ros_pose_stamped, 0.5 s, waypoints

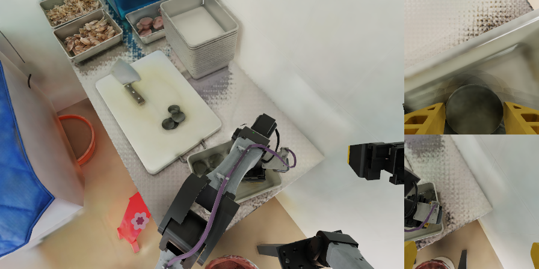R 176 -279 357, 63 -14 -76, -15 -99 5, 93. L 272 -142 26, -10 -33 -94, -96 28 0, 44. Camera 93 85 750, 43 -10 -90, -22 -97 0
right_pose: {position: {x: 0.1760, y: -0.2794, z: 0.3575}, orientation: {x: 0.936, y: -0.063, z: 0.342, w: 0.052}}
right_gripper: {position: 0.0930}
left_pose: {position: {x: 0.2716, y: -0.1417, z: 0.0261}, orientation: {x: 0.591, y: -0.788, z: 0.102, w: 0.140}}
left_gripper: {position: 0.0443}

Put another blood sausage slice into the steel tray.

right_pose: {position: {x: 0.1758, y: -0.2795, z: 0.3572}, orientation: {x: 0.937, y: -0.064, z: 0.341, w: 0.052}}
left_pose: {position: {x: 0.2666, y: -0.1521, z: 0.0298}, orientation: {x: 0.577, y: -0.791, z: 0.118, w: 0.166}}
left_gripper: {position: 0.0399}
